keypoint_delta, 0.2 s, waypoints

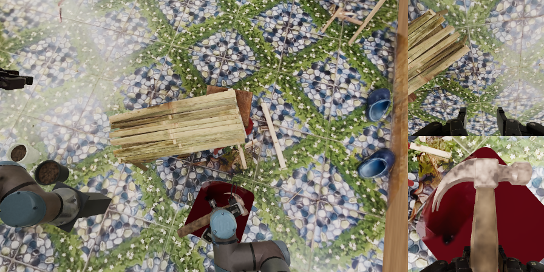R 59 968 -83, 0 100 1, 44 1 -90, 37. L -519 526 321, 19 87 46, -92 -1 40, 44. Camera 959, 0 96 27, 100 0 0

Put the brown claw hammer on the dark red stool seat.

R501503493515499466483499532 L500500500496500502504500498
